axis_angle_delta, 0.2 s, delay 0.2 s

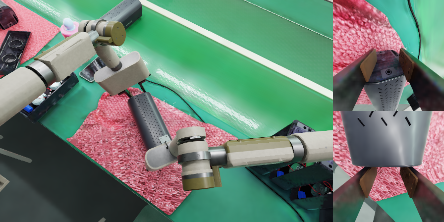R 396 87 65, 13 4 -99, 27 -96 0, 42. L 643 154 67, -1 -36 -93, 25 -90 35, 42. Camera 234 165 682, 47 -14 -87, -14 -99 9

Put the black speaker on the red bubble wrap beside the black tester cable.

right position: 0.3 0.2 0.4; rotation: 0.21 -0.71 -0.67 1.0; gripper: 4.2
left position: -0.3 0.1 0.4; rotation: -0.20 0.79 -0.57 1.0; gripper: 4.2
